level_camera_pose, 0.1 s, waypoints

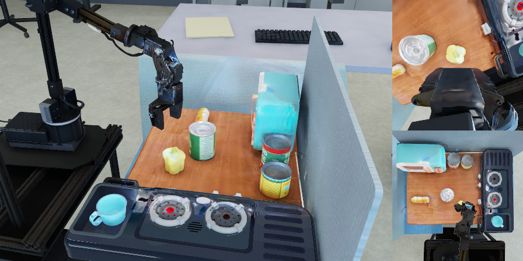R -71 448 739, 0 100 0, -60 0 -80, 47. Camera 598, 0 55 84, 100 1 0
R482612435500600500440500420047

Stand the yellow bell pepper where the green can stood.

done
